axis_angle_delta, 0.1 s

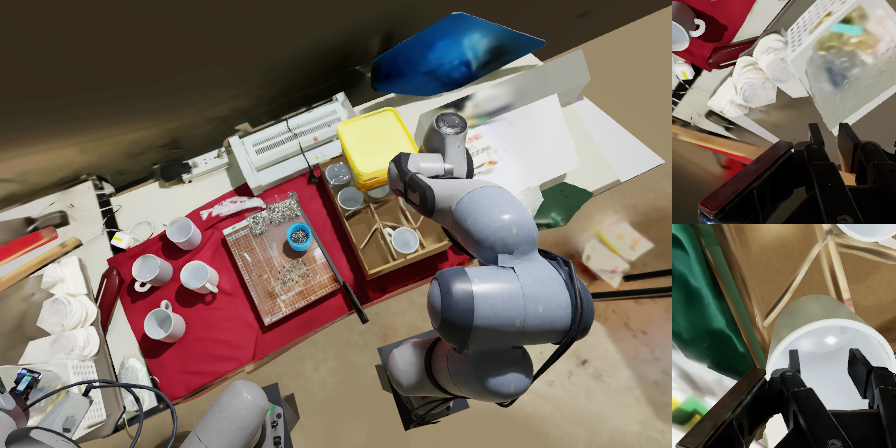R 457 -407 158, 0 0 -100, 23 97 0, 43. L 184 526 458, 33 38 -86, -77 64 -1, 20. Camera 61 -20 1200, 33 -11 -94, -31 -95 0

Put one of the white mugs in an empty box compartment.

right position: 0.0 -0.1 -1.6; gripper: 8.2
left position: 0.0 0.0 0.0; gripper: 2.0
